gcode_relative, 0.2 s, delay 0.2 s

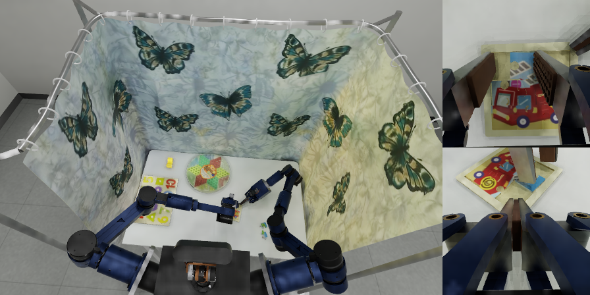R 409 -164 22, -38 67 -64, 87 49 0, 0. L 398 -91 27, 35 -5 -94, -18 -98 -1, 38. Camera -146 -44 1390, 57 2 -82, 6 -100 2

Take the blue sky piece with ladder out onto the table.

T2 G91 G1 X-0.6 Y-2.5 Z0.0 A-0.4 B0.2 C0.0 S38.7
